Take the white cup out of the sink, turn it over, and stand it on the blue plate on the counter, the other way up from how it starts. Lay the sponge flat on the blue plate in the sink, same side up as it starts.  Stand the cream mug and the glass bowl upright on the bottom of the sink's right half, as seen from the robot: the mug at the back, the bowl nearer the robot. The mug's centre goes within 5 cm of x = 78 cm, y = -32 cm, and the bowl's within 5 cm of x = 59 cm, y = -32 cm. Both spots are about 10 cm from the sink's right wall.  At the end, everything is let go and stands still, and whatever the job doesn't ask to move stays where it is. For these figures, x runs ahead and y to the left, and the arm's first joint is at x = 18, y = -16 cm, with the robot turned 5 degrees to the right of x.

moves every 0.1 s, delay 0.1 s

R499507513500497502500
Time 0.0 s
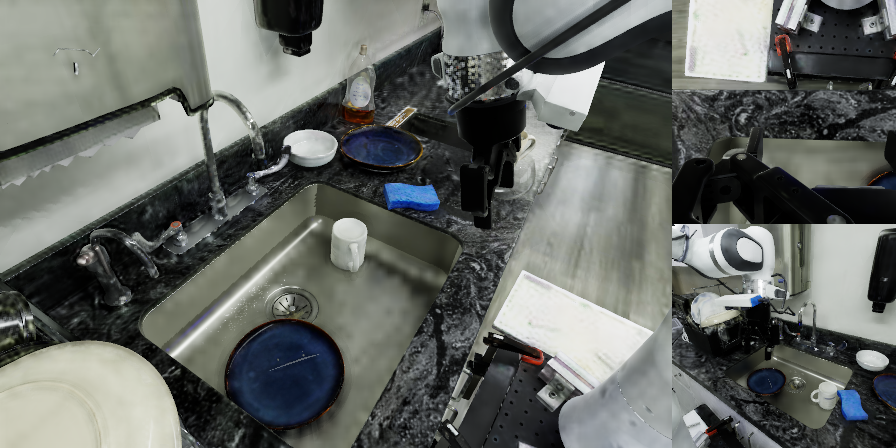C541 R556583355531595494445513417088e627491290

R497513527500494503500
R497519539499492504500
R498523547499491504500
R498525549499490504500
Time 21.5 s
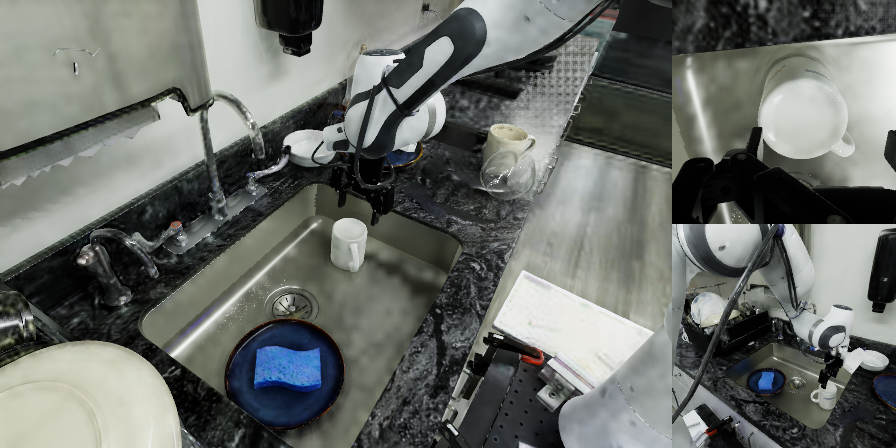C541 R517642420496600494577499437087e580504352

R493506508497497503500
R492506506497498503500
R491506504497498503500
R490506503497498503500
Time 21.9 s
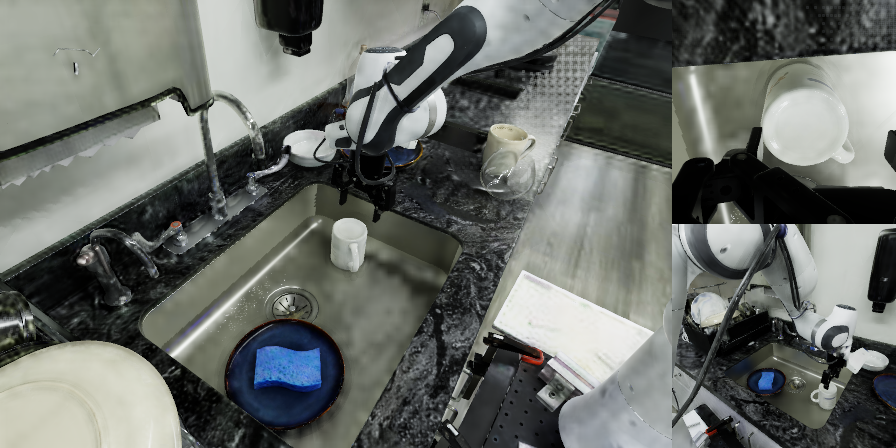C541 R517642421496600494579499438087e580505353

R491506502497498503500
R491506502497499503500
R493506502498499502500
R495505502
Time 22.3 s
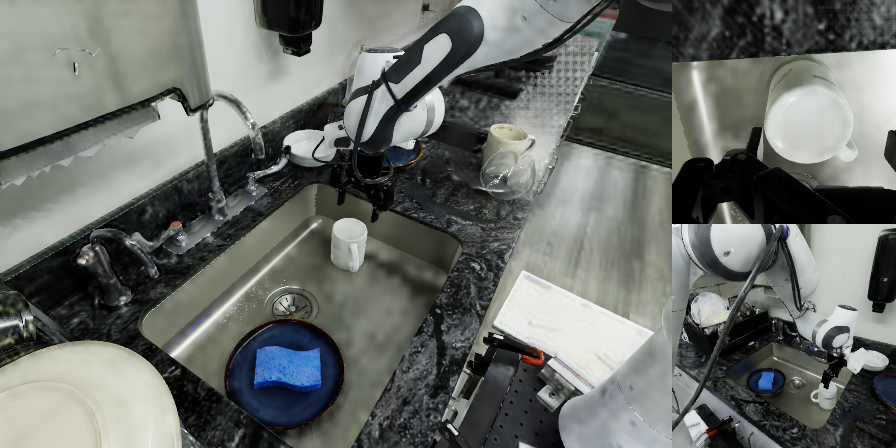C541 R516642422495600492579499439087e580505354

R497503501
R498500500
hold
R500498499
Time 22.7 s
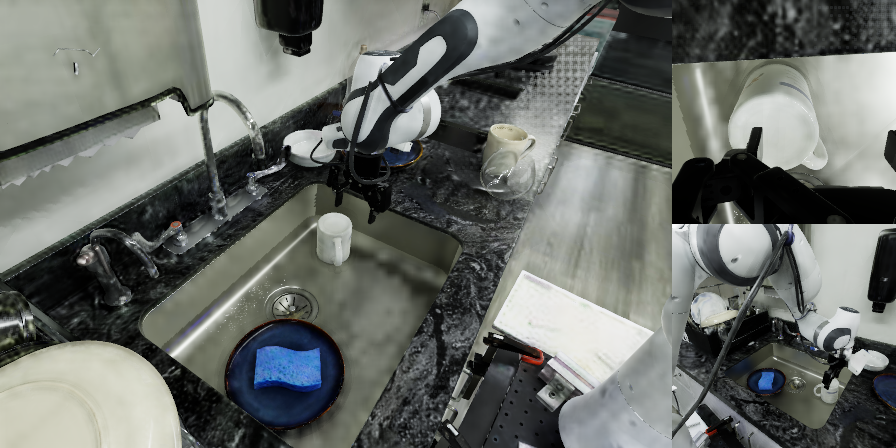C541 R515644422494599491580500440087e579507355

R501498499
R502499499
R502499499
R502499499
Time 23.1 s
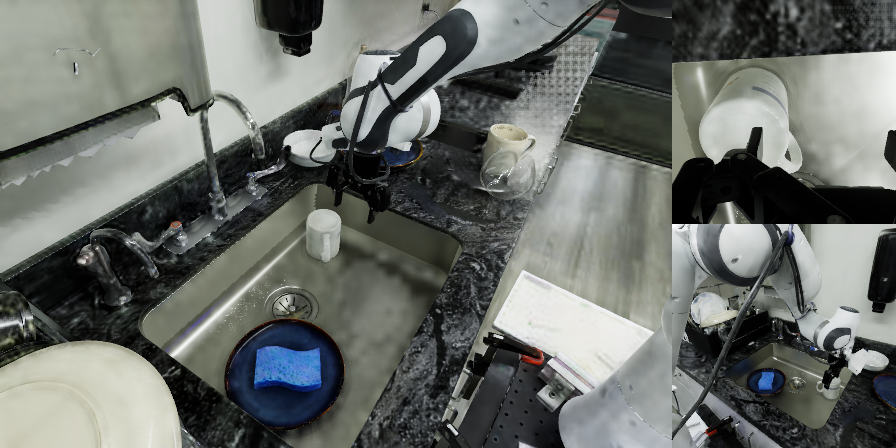C541 R514644422494599491580500440087e579507355

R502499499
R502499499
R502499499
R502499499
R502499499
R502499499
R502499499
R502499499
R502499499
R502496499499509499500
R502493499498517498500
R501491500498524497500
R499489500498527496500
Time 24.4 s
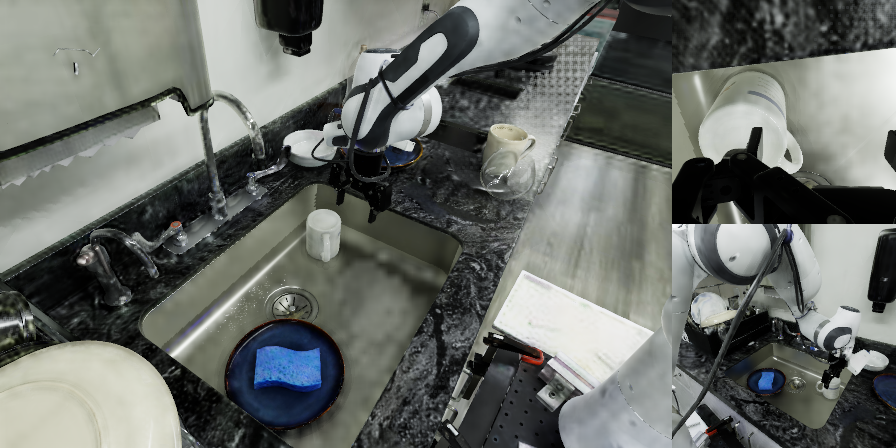C541 R516643422494599491574498433087e580506354

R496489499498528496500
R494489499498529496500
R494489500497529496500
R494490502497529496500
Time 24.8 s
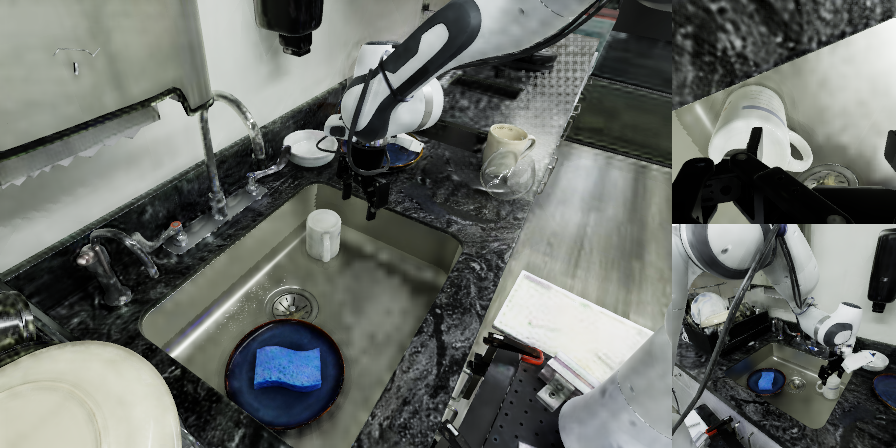C541 R516639421495599489552494415087e579505352

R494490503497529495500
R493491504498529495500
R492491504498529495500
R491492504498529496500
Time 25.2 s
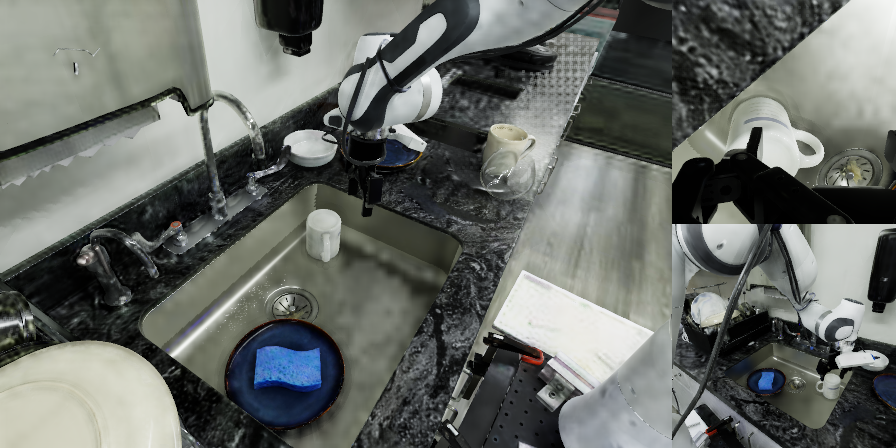C541 R517636421496599488526489404087e578504351

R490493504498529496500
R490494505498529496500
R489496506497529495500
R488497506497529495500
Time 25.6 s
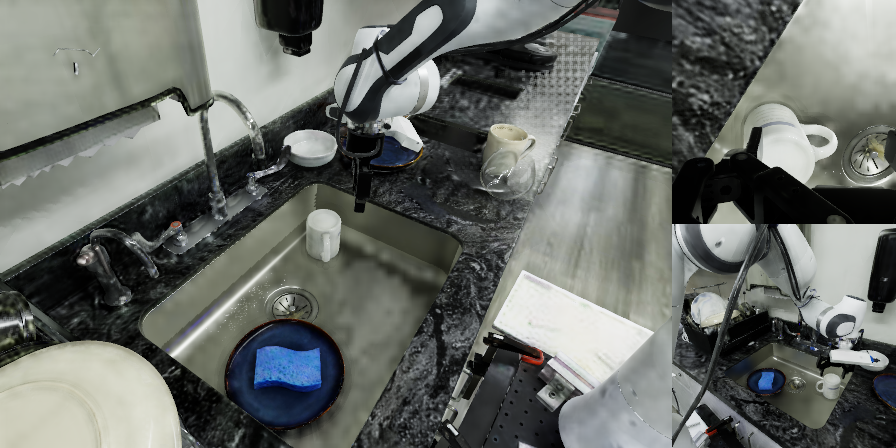C541 R516634421496599486497486401087e577504350

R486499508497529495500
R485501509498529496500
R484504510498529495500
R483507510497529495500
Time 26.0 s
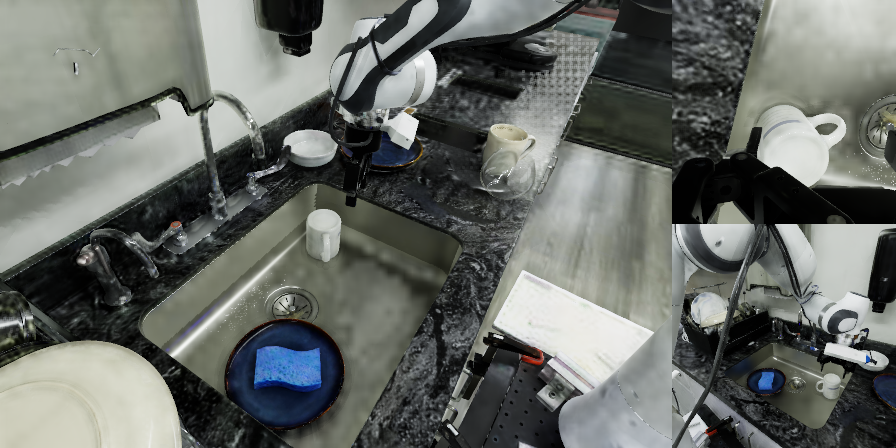C541 R514631422496599484468484407087e576504349

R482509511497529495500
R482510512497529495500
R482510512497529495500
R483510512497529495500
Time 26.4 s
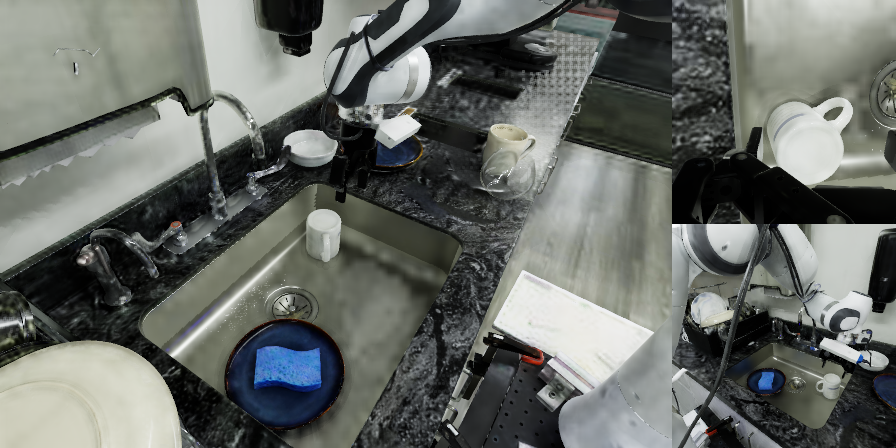C541 R512631423495598483442483421087e574505350

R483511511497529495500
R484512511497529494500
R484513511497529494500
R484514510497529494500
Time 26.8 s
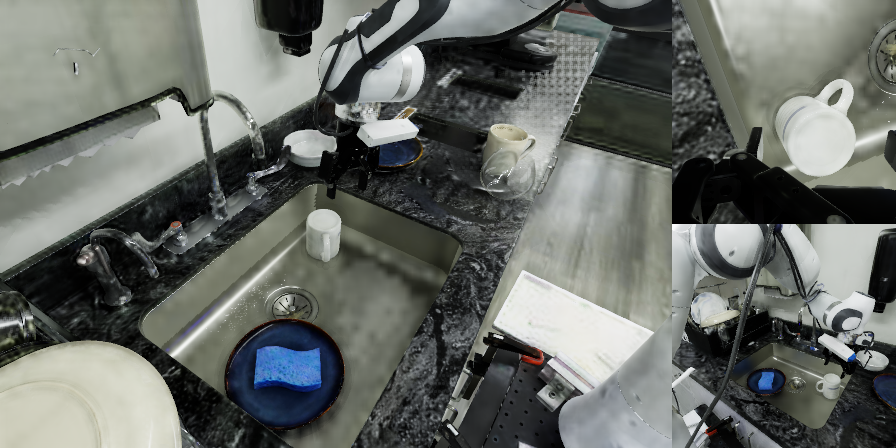C541 R509632424493598481421483441087e572507351

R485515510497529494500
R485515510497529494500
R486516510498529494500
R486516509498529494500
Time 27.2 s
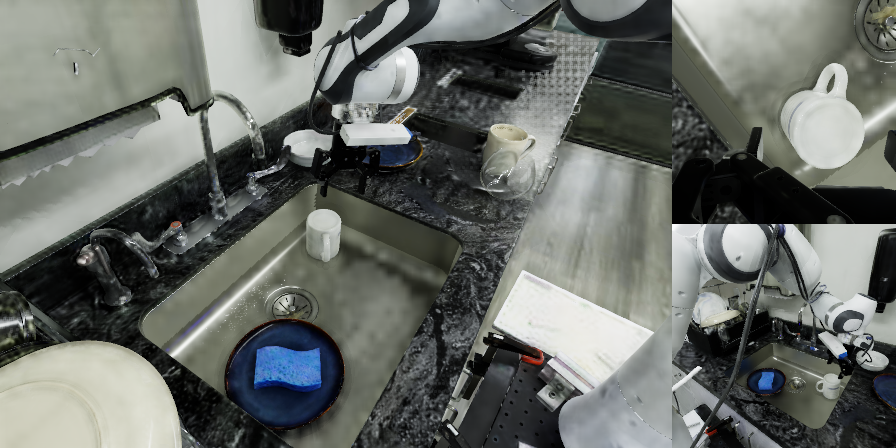C541 R507633425492598480407485467087e570510352

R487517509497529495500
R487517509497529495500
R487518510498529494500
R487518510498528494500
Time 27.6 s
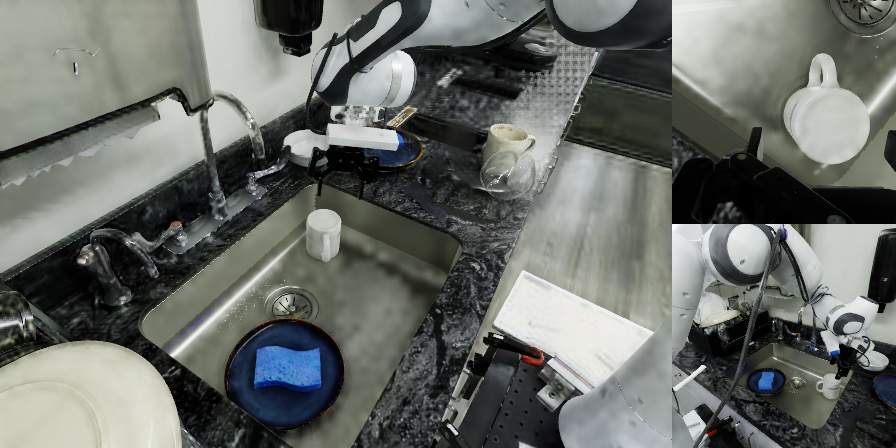C541 R506635426490597479401489496087e568511353

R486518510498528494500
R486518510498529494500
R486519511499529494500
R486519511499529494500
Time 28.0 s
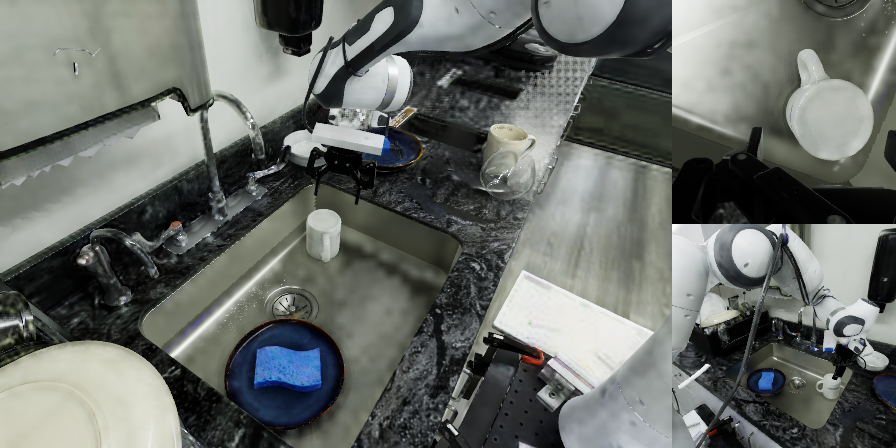C541 R504638427488597479403494525087e566513354

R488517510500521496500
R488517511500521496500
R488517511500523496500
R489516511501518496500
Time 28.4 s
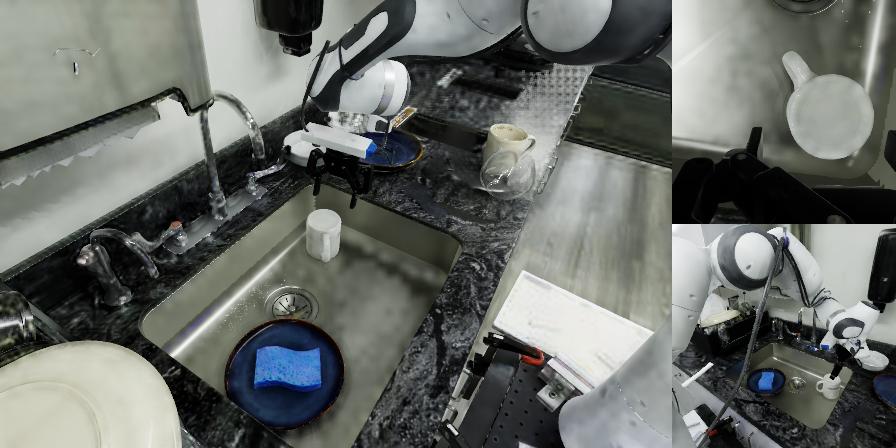C541 R503639427487597479412498547087e564515354

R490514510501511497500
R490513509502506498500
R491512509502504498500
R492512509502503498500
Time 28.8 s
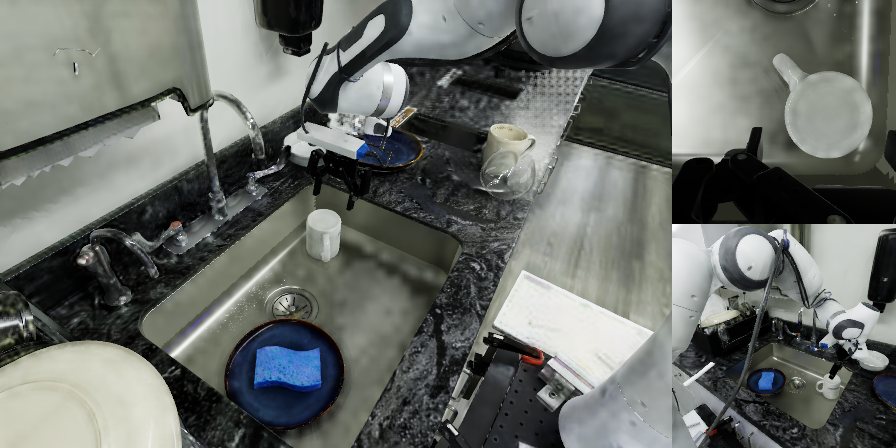C541 R502640428486597479417500556087e563515354

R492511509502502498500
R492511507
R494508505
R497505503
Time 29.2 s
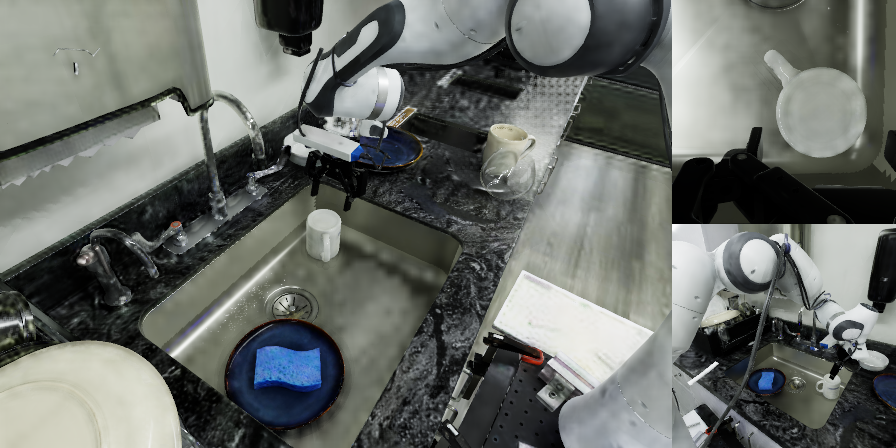C541 R500643429487597480418501557087e562517354

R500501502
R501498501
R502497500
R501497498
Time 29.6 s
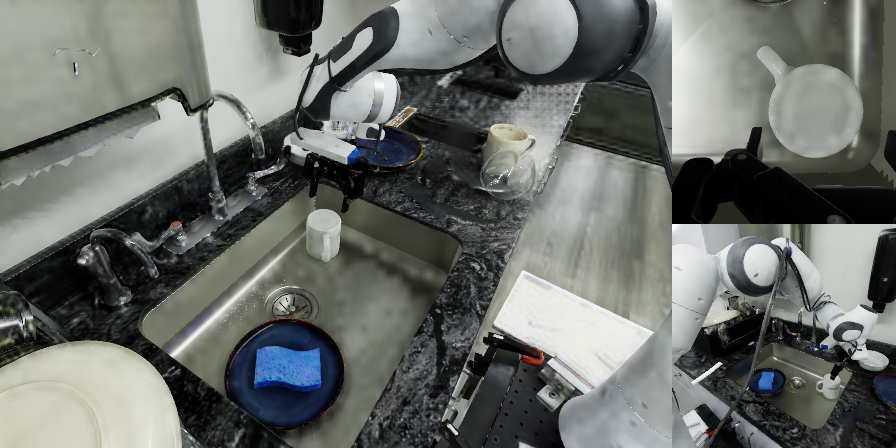C541 R500644430488597481418501558087e561519355

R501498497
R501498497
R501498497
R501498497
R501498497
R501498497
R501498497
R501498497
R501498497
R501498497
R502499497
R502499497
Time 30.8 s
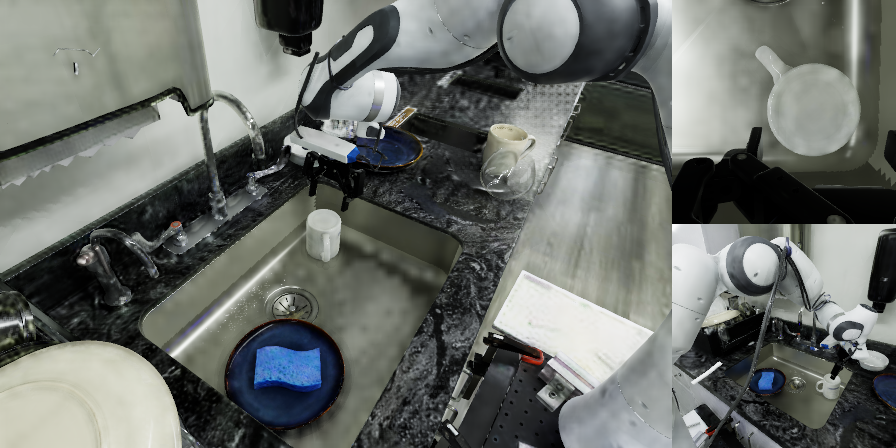C541 R499643430488597481418501558087e561519355

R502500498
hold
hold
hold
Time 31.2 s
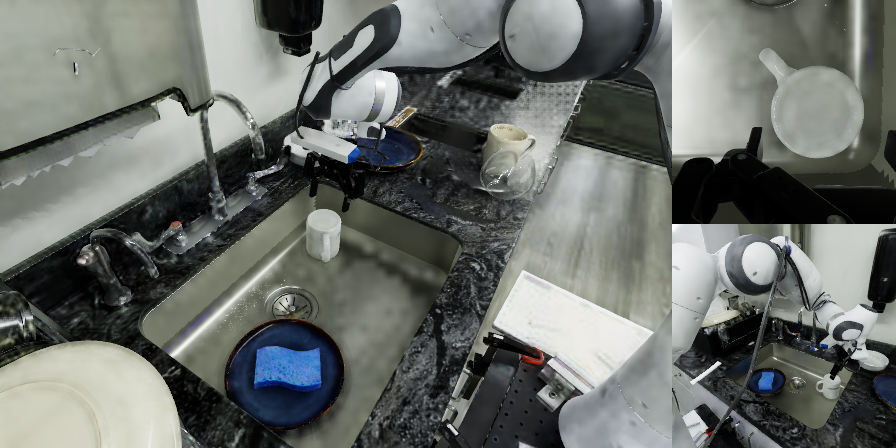C541 R500643430488597481418501558087e561518355

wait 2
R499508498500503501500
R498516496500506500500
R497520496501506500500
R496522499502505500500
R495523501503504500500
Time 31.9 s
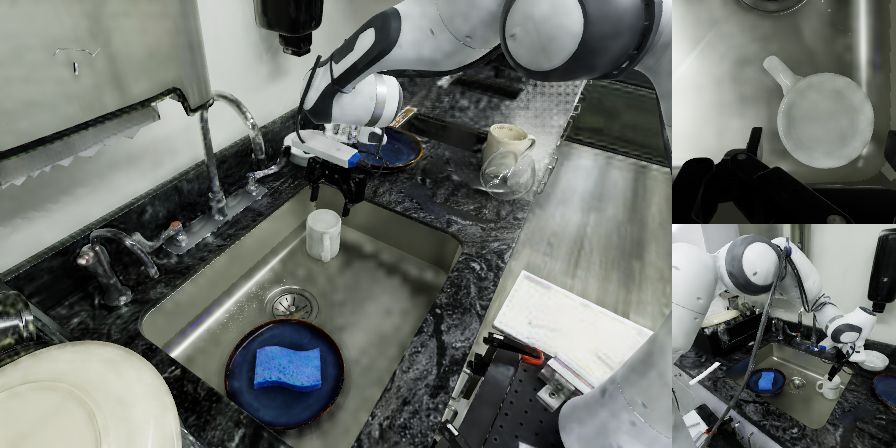C541 R500646427487597479420502560087e561518355

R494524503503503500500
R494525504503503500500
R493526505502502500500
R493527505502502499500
